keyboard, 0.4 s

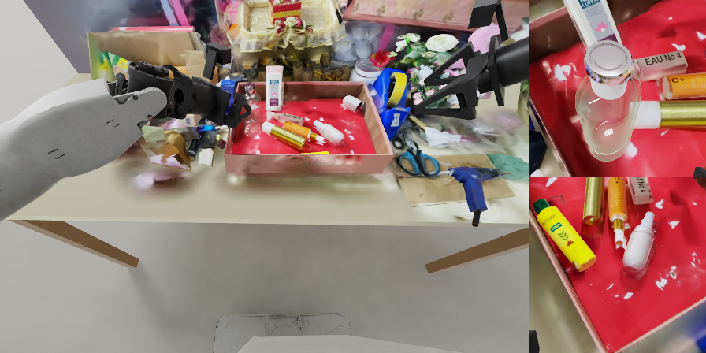R 297 235 345, -58 72 38, 54 -1 84, 89. L -76 316 425, 49 59 64, 80 -1 -60, 82. Base. Head 0 55. Camera 459, -1 82 57, 100 1 0

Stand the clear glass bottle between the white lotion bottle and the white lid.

L> d1 f5 w7 q1 x7
